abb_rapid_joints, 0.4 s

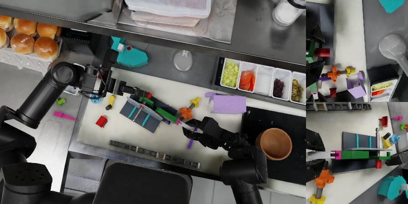R joints 13 -32 13 -130 14 42 62, 324 -106 109, 21 64 -74, 95 -31 -1, 15. L joints -25 42 -26 -91 98 68 11, 416 95 118, 16 -71 -68, -22 -70 68, 36. Camera 153 -9 1110, 23 6 -97, 23 -97 0
T_ROB_R: MoveAbsJ [12.9,-32.3,13.0,-129.8,14.1,42.0,61.6], vmax, fine, tool0;
T_ROB_R: g_MoveTo 15.0;
T_ROB_L: MoveAbsJ [-24.9,42.0,-26.4,-91.5,98.2,67.7,11.0], vmax, fine, tool0;
T_ROB_L: g_MoveTo 36.4;

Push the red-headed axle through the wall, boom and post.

T_ROB_R: MoveAbsJ [12.9,-32.3,13.1,-129.7,14.1,41.8,61.5], vmax, fine, tool0;
T_ROB_R: g_MoveTo 0.0;
T_ROB_L: MoveAbsJ [-25.2,40.7,-27.2,-90.6,96.7,67.1,10.5], vmax, fine, tool0;
T_ROB_L: g_MoveTo 34.9;
